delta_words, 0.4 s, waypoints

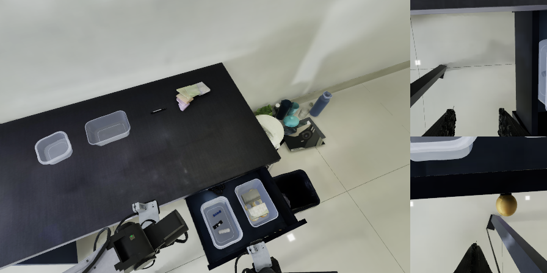R 179 864 -9, -8 94 34, 95 -3 31, 0. L -138 731 78, -4 96 27, 95 -4 31, 35. Camera 832, 1 87 49, 100 -1 0

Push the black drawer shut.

R left 52 down 7 near 13 tipaway 6 ccw 2 tipleft 5 L left 22 down 1 near 21 tipnear 4 cw 2 tipleft 1 open 1
